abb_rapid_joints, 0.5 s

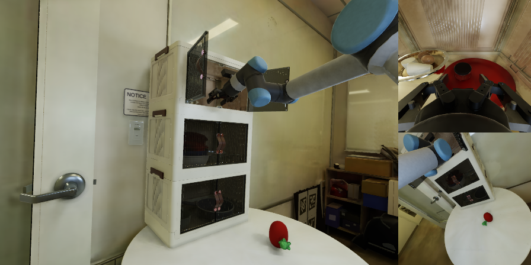R joints -194 -54 62 -162 -76 -7, 919 -34 613, 90 2 -44, 3 -100 0, 81. Camera 148 578 471, 83 -56 -1, -56 -83 4
MoveAbsJ [-194.3,-53.8,62.4,-161.5,-75.8,-7.2], vmax, fine, tool0;
g_MoveTo 80.9;

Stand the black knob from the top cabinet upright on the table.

MoveAbsJ [-192.7,-39.4,39.6,-149.8,-76.2,-7.7], vmax, fine, tool0;
g_MoveTo 81.2;
